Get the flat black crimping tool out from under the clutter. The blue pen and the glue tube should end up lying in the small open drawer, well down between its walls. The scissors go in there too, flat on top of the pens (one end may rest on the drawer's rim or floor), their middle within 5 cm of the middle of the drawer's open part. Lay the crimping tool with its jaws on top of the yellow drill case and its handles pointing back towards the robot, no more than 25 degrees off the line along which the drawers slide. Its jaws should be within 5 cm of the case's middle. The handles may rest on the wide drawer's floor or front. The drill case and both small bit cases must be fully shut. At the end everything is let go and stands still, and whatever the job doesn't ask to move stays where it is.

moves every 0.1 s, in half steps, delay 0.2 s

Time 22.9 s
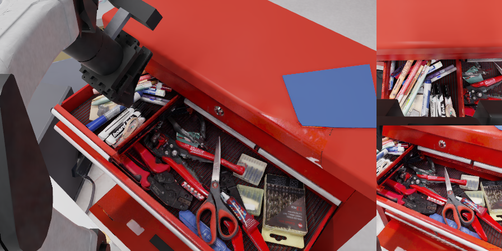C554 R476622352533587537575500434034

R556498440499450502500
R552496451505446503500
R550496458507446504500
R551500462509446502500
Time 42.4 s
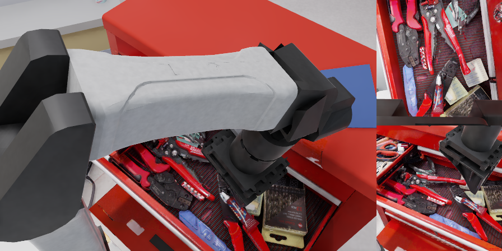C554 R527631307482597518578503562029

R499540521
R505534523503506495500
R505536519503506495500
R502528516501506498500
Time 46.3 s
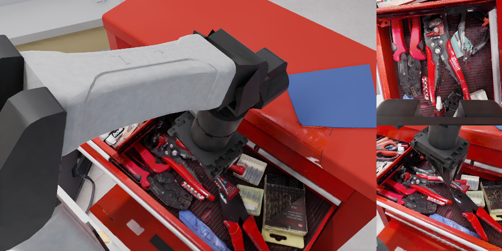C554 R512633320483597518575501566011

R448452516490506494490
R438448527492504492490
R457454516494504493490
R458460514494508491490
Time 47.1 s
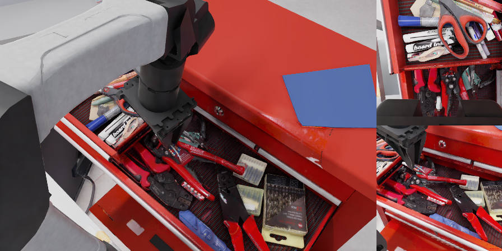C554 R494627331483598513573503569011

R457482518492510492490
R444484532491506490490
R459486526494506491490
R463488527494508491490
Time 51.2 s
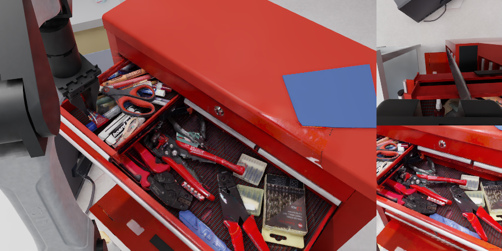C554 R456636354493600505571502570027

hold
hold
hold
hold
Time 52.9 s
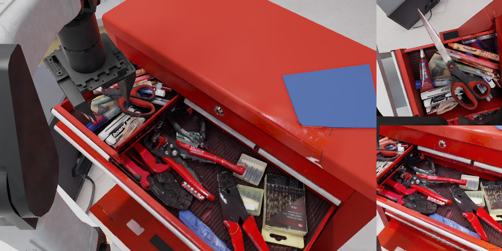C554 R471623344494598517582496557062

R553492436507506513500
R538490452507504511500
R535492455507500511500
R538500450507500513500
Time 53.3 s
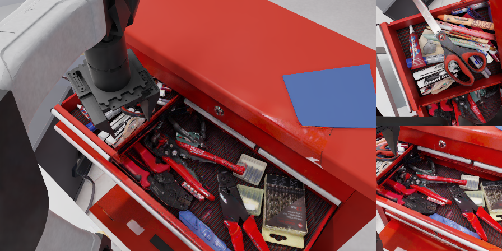C554 R482623335493598520587496550062

R549504437508504515500
R534498453507500511500
R529498456509496510500
R532504453509494512500
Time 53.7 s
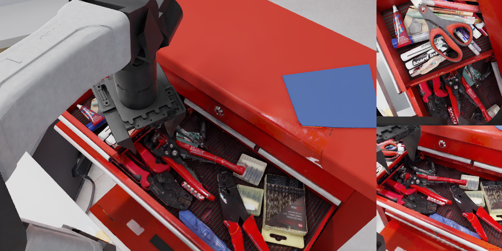C554 R491624327492597523590497543062

R546508440509500512500
R528504454507496511500
R523504460509494510500
R529506458511494512500
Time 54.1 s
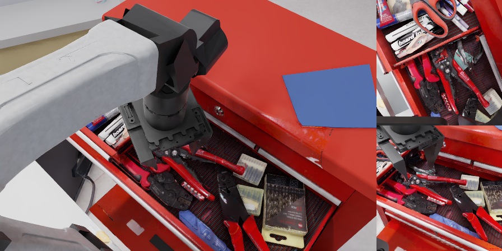C554 R499626321492596525592498539062

R543510445511500512500
R527508459509496510500
R523512466509494512500
R528516463509494514500
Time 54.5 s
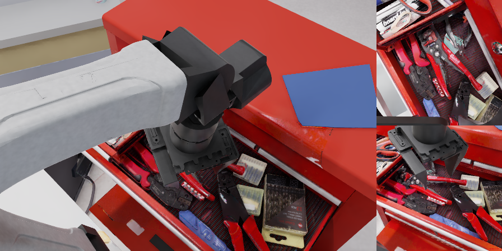C554 R508627313493595529594497534062

R542518451510500516500
R531510466509498512500
R531502474512496507500
R537494481515496505500
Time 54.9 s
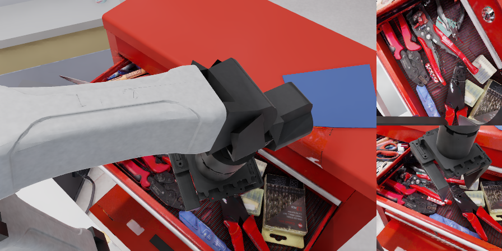C554 R515631303489595530595502530062

R542494476515500505500
R541494480513500503500
R530492489513496503500
R520488499513496503500
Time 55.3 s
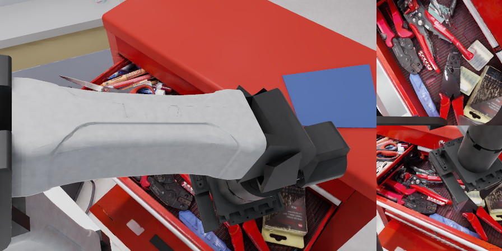C554 R520633299488594533596503528062

R516488500511496504500
R514488499511498504500
R516488496511500504500
R516488496511500504500
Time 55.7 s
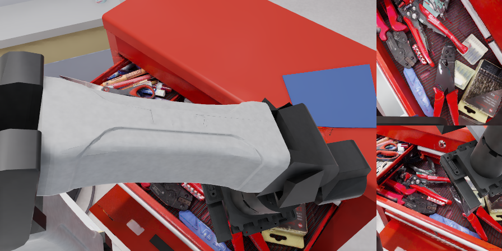C554 R525634297487593535596502529062

R516488496511500504500
R516488498511500504500
R514488499511500502500
R509488502509500502500
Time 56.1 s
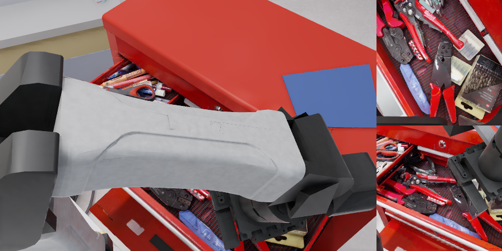C554 R527634295487592536596502528062

R504486507509498502500
R504486507509498502500
R504486507509500502500
R504486507509500502500
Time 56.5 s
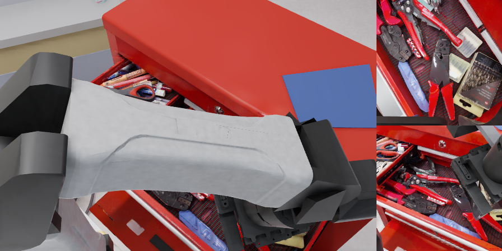C554 R528634294488592536596502528062

R502488508507500503500
R497494505
R497498503
hold
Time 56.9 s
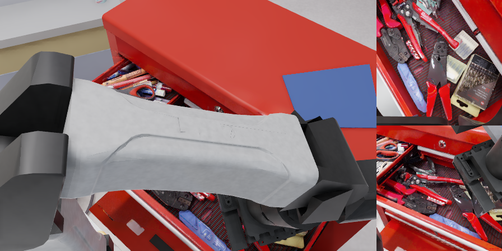C554 R529633295487591539596501528062

hold
hold
hold
R499524513
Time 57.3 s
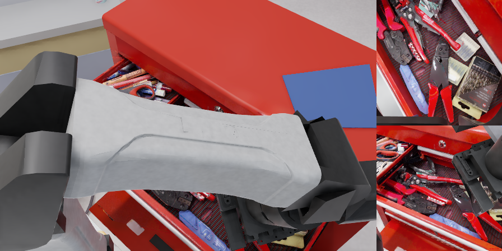C554 R528633295486591540596503528062

R495544524
R491548523500498500500
R491554525
R499550523
R502550524
R501542522
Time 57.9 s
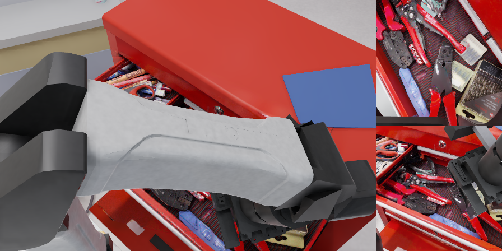C554 R526638297484591539595504530062

R502538518
R503534514
R499534513
R497534513
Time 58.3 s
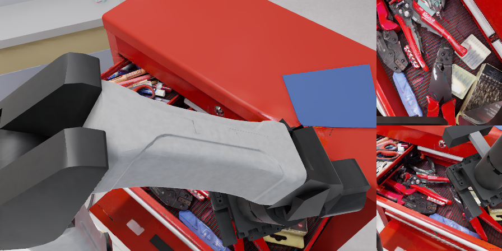C554 R526643300485591539595503530062

R496532511
R496532511
R498528509
R496522509
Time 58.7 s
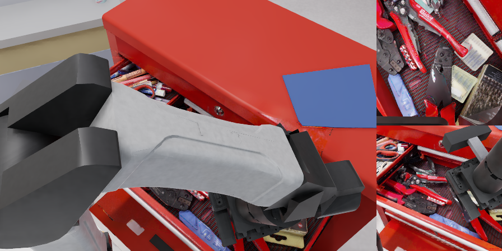C554 R526645300485591539595503530062

R496518507
R496516507
R493516506
R491516506
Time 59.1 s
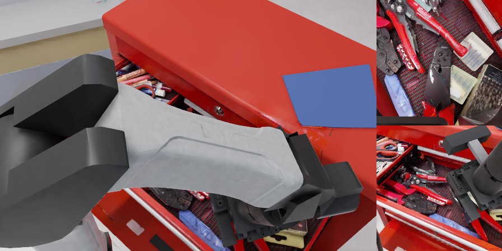C554 R527647301486591539596502529062

R493512506
R499506504
R503502503
hold
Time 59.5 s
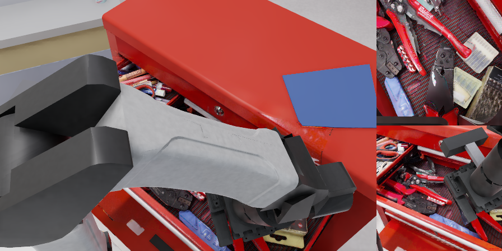C554 R526648301485591539596503529062

hold
hold
hold
hold
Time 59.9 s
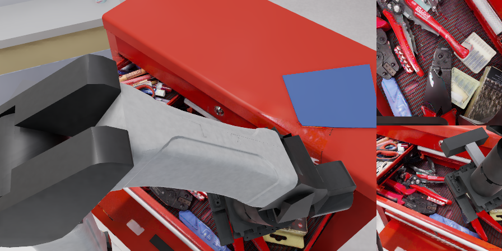C554 R526649302486591539596502528062

R498500499500498500460
R498500499500498500460
R498500499500498500460
R500500498500500500460
R500500498500500500460
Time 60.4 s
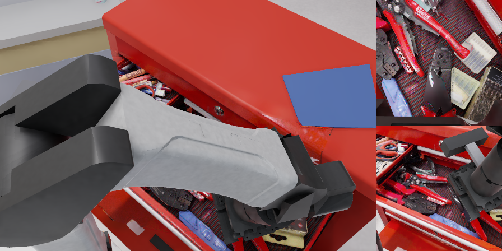C554 R526649302486591540596502528047

R500500498500500500460
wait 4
R497478495
R493456489
R494434485498510500490
R501412479497522497490
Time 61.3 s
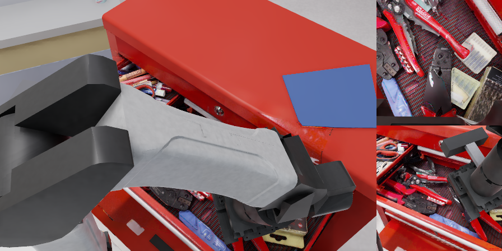C554 R526649302486591539596503529047

R516416480496534493490
R520432481494542493490
R515456478491548498490
R515466476489554498490
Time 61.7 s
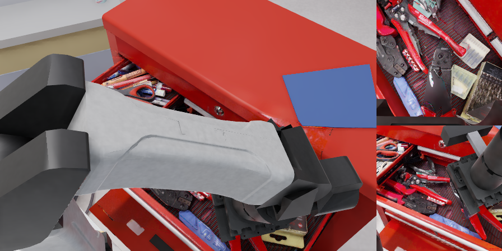C554 R525641300489591541598503519047

R520468473489558496490
R528468471488560493490
R534474470488562491490
R536476469487562489490
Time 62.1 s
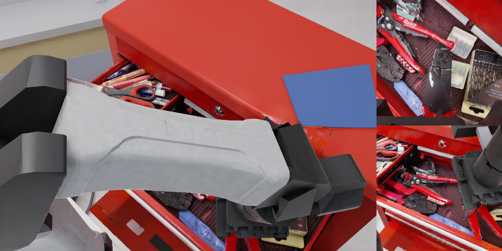C554 R524639297494592539599509495047

R535478467487562489490
R535480467487562489490
R532484468488564491490
R530488468486564491490
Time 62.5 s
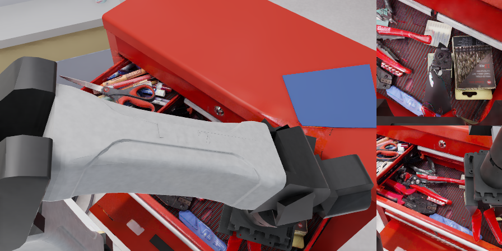C554 R526639294503594535595508469047

R527494473488550491490
R527496475491538488490
R526496478493526487490
R524498480493518487490
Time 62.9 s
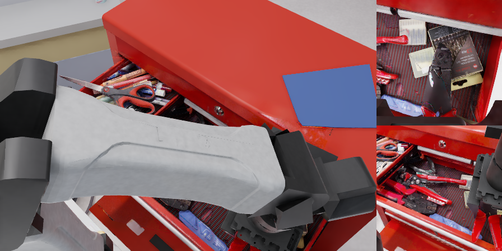C554 R528640292509595529585508448047

R525498484493512487490
R524502486495510489490
R522502489495508489490
R522498489495508489490
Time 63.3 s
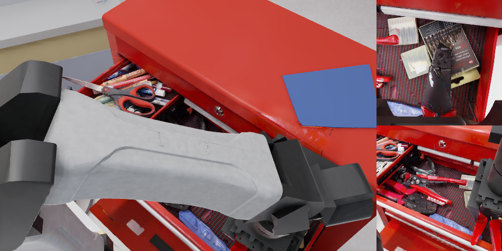C554 R528642291511595528583507444047

R520494489496508491490
R520494489496508491490
R520494489496508491490
R520494489496508491490
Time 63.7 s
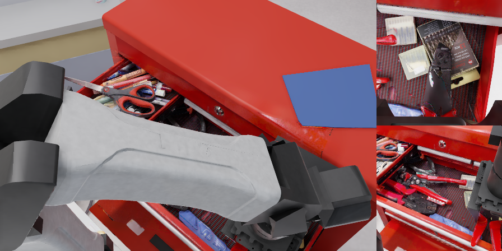C554 R528643291512595528583506444047

R520494489494506491490
R516494490494506493490
R510494491497504495490
R507494494
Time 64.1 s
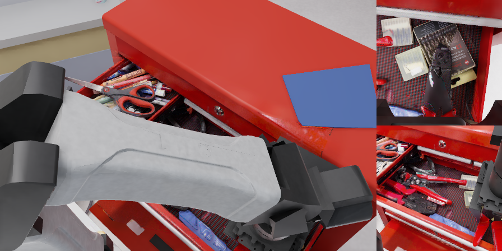C554 R530643291515595526582503442047

R503494497
R502494500
R500494502
R500494502
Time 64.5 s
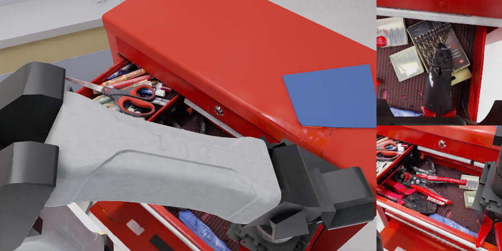C554 R530643290516595525581502441047

R500494502
R500494502
R500494502
R500494502
R500496502
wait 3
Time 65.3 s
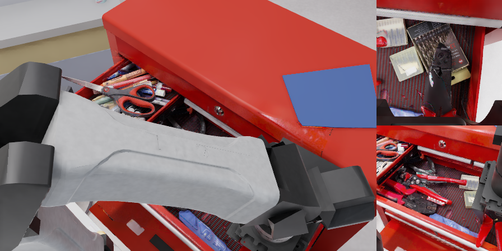C554 R531642290516595525581502441047

R500498500500500500514
R500498500500500500513
R500498500500500500512
hold
hold
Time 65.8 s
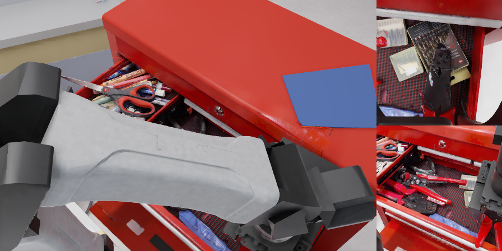C554 R531642290517595525581501441060

R498504499
R496504499
R496504499
R496476499
R496448499
R493414496
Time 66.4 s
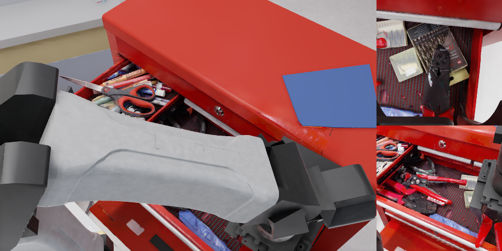C554 R531641290517595525581501441057

R487392489
R474406485
R465428481498500509500
R464468486497498513500
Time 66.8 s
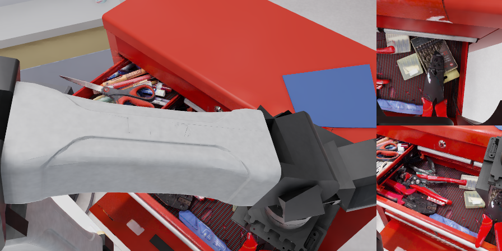C554 R534625289522594526580497440057

R469494491497496515500
R478504493498496511500
R486504493499496506500
R495504495
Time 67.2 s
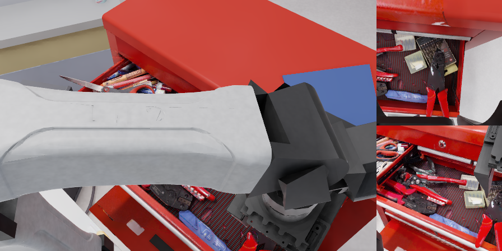C554 R530620288519595525580500440057

R497504497
R498504499
hold
hold
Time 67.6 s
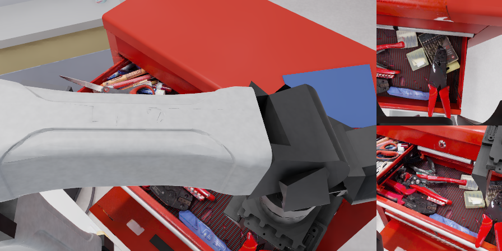C554 R529620288517595525581501441057

hold
hold
hold
hold
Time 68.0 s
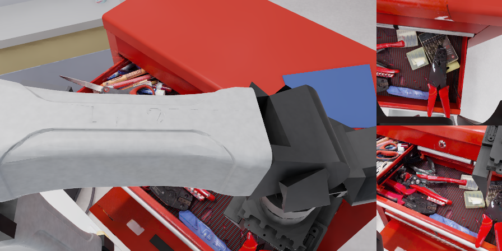C554 R529620287517595525581501441057

hold
hold
hold
hold
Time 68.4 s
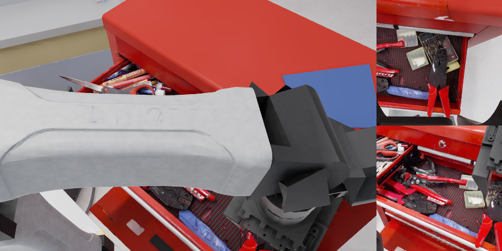C554 R529620287517595525581501441057

hold
hold
hold
hold
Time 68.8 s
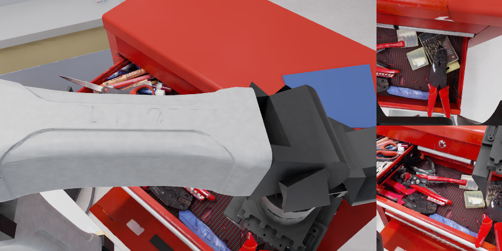C554 R529620288517595525581501441057

hold
hold
hold
hold
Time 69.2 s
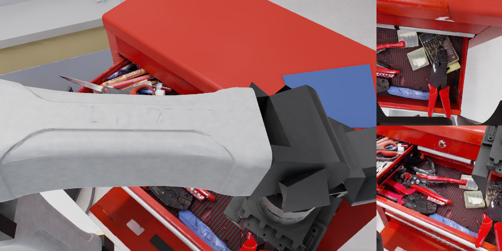C554 R529620288517595525581501442057

done
